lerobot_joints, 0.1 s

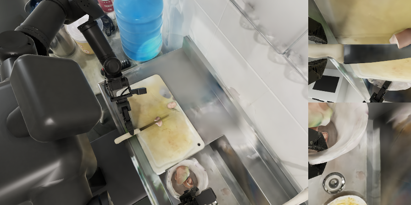R joints 3 -67 44 -105 -80 13 -30, 333 -364 60, 50 -1 -87, -1 -100 0, 9. L joints 105 125 48 -112 129 16 -9, 173 30 163, -17 -80 -57, 2 -58 81, 32. Camera 172 -211 1080, 18 33 -93, 88 -48 0
{"right_j1.pos": 3.2, "right_j2.pos": -67.0, "right_j3.pos": 43.7, "right_j4.pos": -104.6, "right_j5.pos": -79.8, "right_j6.pos": 13.0, "right_j7.pos": -30.4, "right_grip.pos": 10, "left_j1.pos": 104.8, "left_j2.pos": 125.3, "left_j3.pos": 47.8, "left_j4.pos": -112.1, "left_j5.pos": 129.5, "left_j6.pos": 16.2, "left_j7.pos": -9.2, "left_grip.pos": 34}

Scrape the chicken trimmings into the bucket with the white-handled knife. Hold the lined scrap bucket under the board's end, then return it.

{"right_j1.pos": 3.2, "right_j2.pos": -67.0, "right_j3.pos": 43.7, "right_j4.pos": -104.6, "right_j5.pos": -79.8, "right_j6.pos": 13.0, "right_j7.pos": -30.4, "right_grip.pos": 0, "left_j1.pos": 107.0, "left_j2.pos": 130.1, "left_j3.pos": 49.6, "left_j4.pos": -113.0, "left_j5.pos": 132.2, "left_j6.pos": 12.6, "left_j7.pos": -5.9, "left_grip.pos": 0}
